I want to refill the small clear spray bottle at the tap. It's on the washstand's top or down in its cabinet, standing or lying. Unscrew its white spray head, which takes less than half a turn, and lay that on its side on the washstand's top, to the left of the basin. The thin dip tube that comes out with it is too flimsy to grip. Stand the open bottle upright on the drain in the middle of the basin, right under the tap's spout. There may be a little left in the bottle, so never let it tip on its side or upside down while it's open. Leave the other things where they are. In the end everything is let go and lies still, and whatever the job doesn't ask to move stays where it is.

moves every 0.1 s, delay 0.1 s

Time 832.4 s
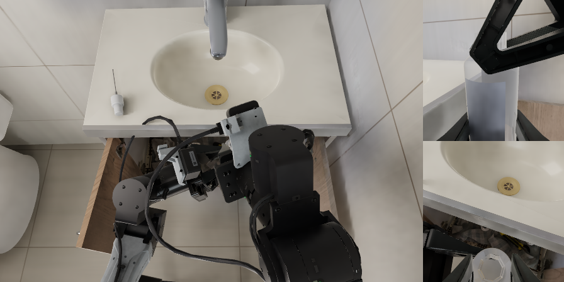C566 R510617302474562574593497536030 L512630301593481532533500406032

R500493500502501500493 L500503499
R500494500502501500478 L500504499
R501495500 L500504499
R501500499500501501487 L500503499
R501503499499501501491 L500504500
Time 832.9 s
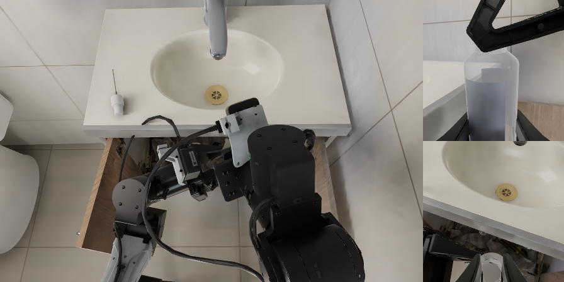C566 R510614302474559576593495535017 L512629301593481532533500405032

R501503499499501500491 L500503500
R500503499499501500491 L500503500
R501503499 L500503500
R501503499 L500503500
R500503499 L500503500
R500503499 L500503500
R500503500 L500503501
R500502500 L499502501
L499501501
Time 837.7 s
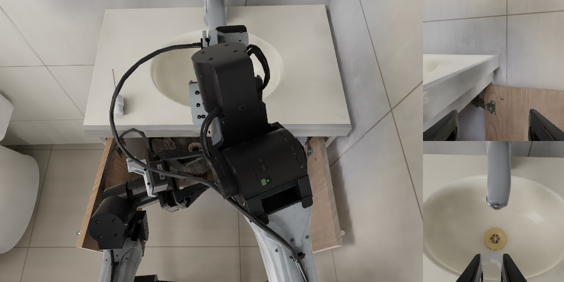C566 R504607329492555583600501509017 L499633297593481531531500405056

R499539533493498499490
R499543525493498499490
R499548520492497498490
R501543518494497499490
R501534519497497500490
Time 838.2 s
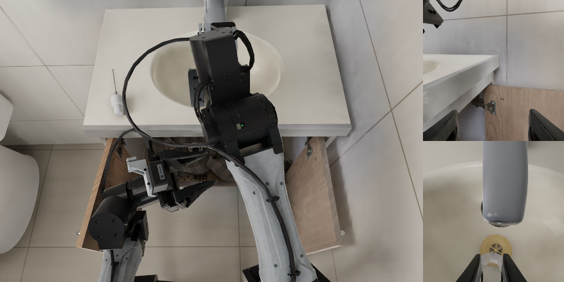C566 R503623343493562578600500509017 L499633297593481531531500405056

R501530519498498500490
R501526516
R502528515498498499490
R502527512497498499490
R503524508497498499490
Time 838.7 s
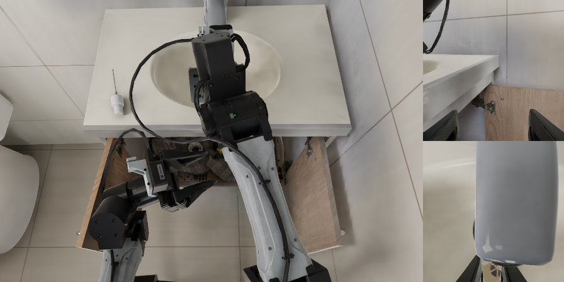C566 R502630350493561579600501509017 L499633297593481531531500405056

R503518506498498500490
R503514504
R503511502
R503510501
R503510501
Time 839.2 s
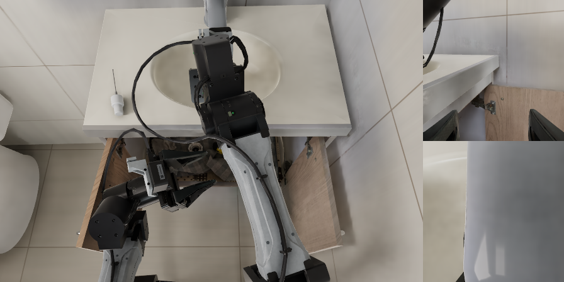C566 R502633351493561579600500509017 L499633297593481531531500405056

R503510501
R502507500
R501505499
R501505498
R501505498
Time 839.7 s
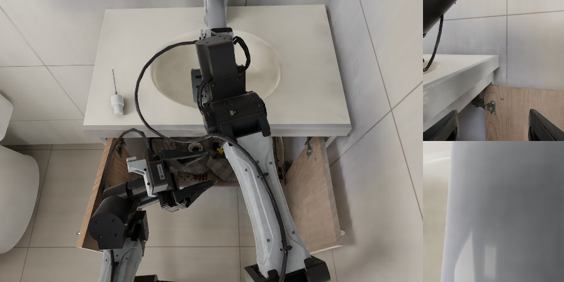C566 R503634352492561579599501510017 L499633297593481531531500405056

R501505498
R500504499
R500504500
R500504500
R500504500
R500504500
R500504500
R500503500
R500503500
R500502501
R500502501
R500502501
R500502501
R500502501
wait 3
R500501501500500500516
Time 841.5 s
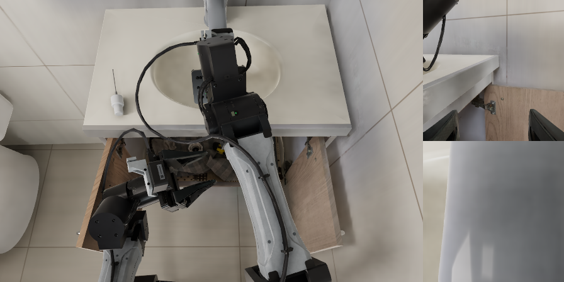C566 R503634352491561579599501511017 L499633297593481531531500405056

R500500501500500500516
R500498501500500500515
R500496501501500500505
R500490498502500500505
R501483495
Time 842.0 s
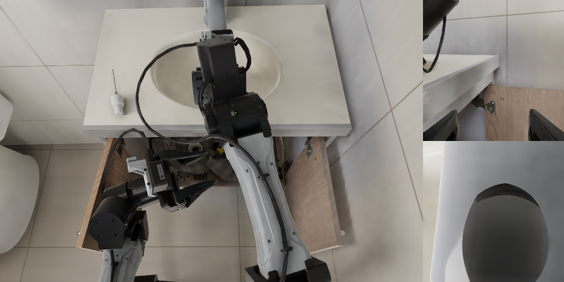C566 R503635352491562578599501511036 L499633297593481531531500405056

R501475489503500501500
R501467485505500501500
R501456480508500502500
R502442474511501503500
R504430462513501504500
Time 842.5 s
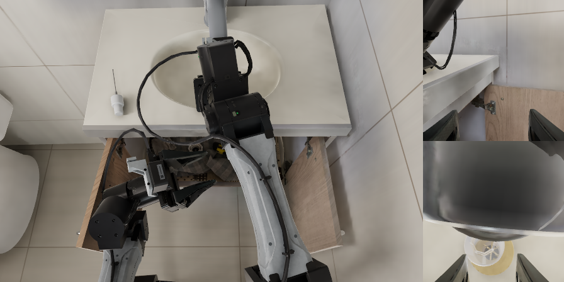C566 R505637346493569572599499510038 L499633297593481531531500405056

R506421450515501505500
R503419441515499505500
R501419437516498505500
R500436455514499505500
R500456469511500503500
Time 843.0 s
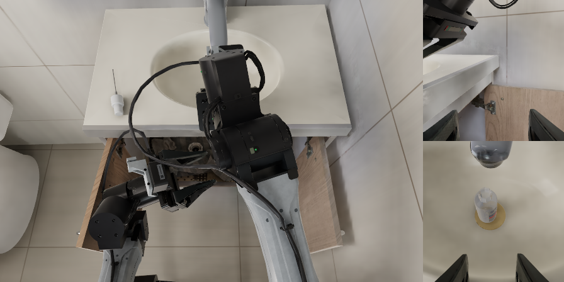C566 R507623328493569572599499511038 L499633297593481531531500405056

R500467483510501502500
R501469489510501502500
R503468491511501503500
R502467492511501503500
R502467492511501503500
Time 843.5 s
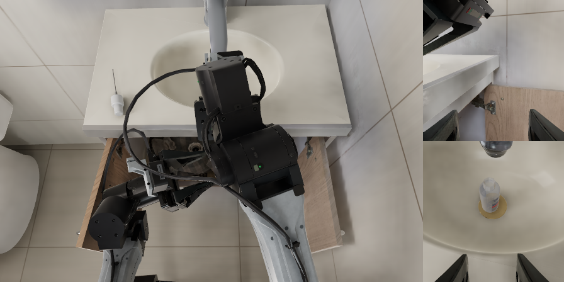C566 R506621324493570572599499511038 L499633297593481531531500405056

R502467492511501503500
R502473493509501503500
R502481494507501502500
R501489498504500502500
R500496500
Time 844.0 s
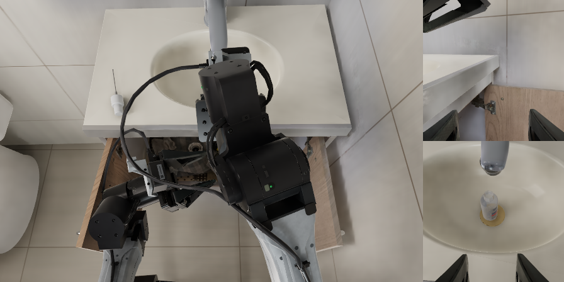C566 R507613322492563577599501510038 L499633297593481531531500405056

R499500502
R499501502
R499503502
R499503502
R499503502
R499503502
R498503502
R498503502
R499502501
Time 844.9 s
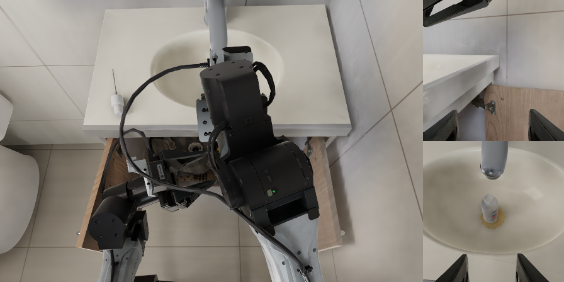C566 R507612322492562578599501510038 L499633297593481531531500405056

hold
hold
hold
hold
hold
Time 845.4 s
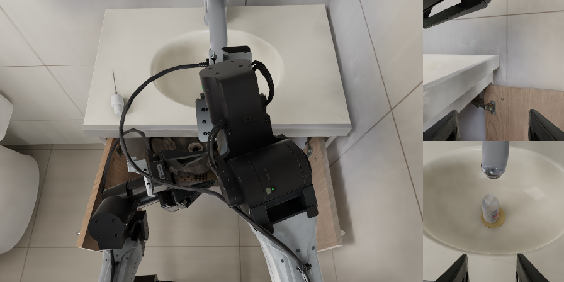C566 R507613322491562578599501510038 L499633297593481531531500405056

hold
hold
hold
hold
hold
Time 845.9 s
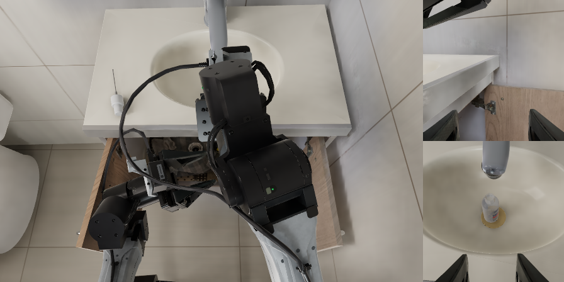C566 R507613322491562578599501510038 L499633297593481531531500405056

hold
hold
hold
hold
hold
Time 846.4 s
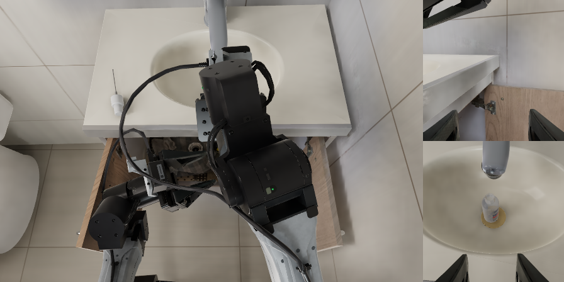C566 R507613322491562578599501510038 L499633297593481531531500405056

done
